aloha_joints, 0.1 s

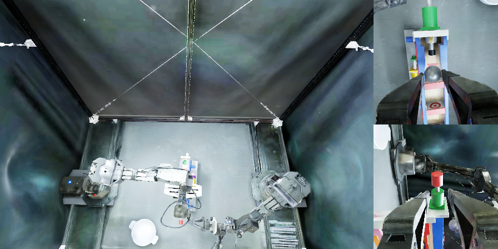R joints 39 11 41 50 -65 -123, -177 -21 197, 6 100 0, -9 0 100, 22. L joints -5 22 -34 -11 101 85, -74 13 246, -17 1 -98, 6 100 0, 21. Camera -219 19 1244, 45 -2 -89, 1 -100 2
[-0.094, 0.392, -0.586, -0.184, 1.756, 1.481, 0.34, 0.689, 0.194, 0.708, 0.878, -1.130, -2.154, 0.35]

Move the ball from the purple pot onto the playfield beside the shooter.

[-0.092, 0.367, -0.530, -0.180, 1.719, 1.492, 0.00, 0.689, 0.194, 0.708, 0.878, -1.130, -2.154, 0.34]
